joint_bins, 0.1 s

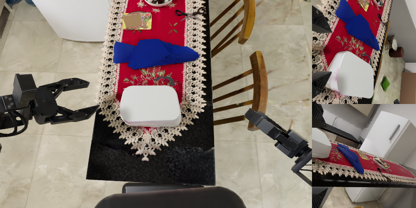R joints 17 -6 -53 -133 -98 86 0, 340 -235 115, 73 63 -25, 20 -55 -81, 103. L joints 20 51 26 -139 29 43 -54, 381 211 114, 42 -72 -56, -89 -45 -8, 74. Camera 150 0 700, 33 4 -94, 1 -100 -3

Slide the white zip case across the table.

136 122 133 137 125 120 136 255 122 138 117 136 127 120 121 183
